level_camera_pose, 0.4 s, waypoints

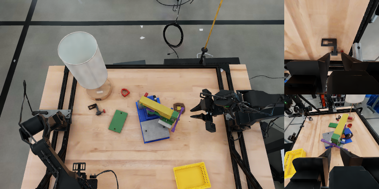R 215 836 272, -75 66 1, 5 4 100, 21. L -306 988 -18, -28 96 -2, 4 -1 -100, 27. Camera 1049, -1 92 40, 100 1 0
R554709318425566501505504600021 L424747245472596498504499400027

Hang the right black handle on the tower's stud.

R554709318425566501505504600022 L421756245473596498504499400027
